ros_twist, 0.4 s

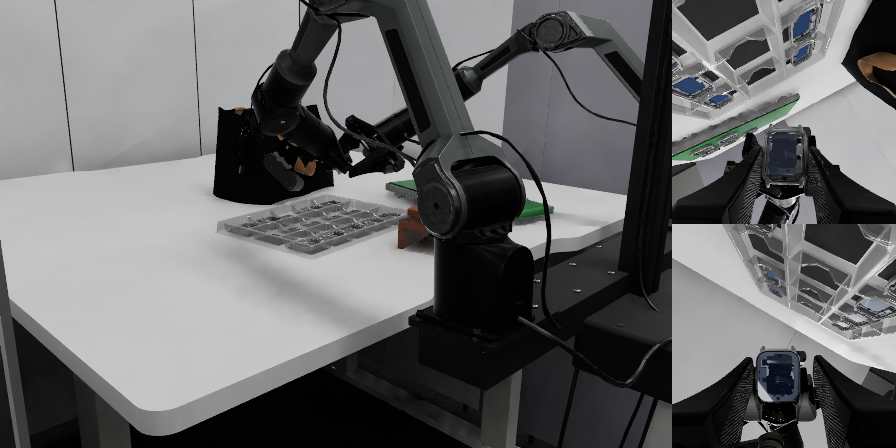R 451 44 115, 17 90 -39, -86 -6 -50, 49. L 448 66 127, 28 -85 -45, 87 3 50, 37. Camera -343 810 302, 70 -66 -27, -68 -73 0

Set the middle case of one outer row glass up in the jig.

right_twist: {linear: {x: 0.000, y: -0.001, z: 0.000}, angular: {x: 0.00, y: 0.00, z: -0.01}}
right_gripper: {position: 0.031}
left_twist: {linear: {x: -0.001, y: -0.001, z: 0.000}, angular: {x: 0.00, y: 0.00, z: 0.00}}
left_gripper: {position: 0.031}
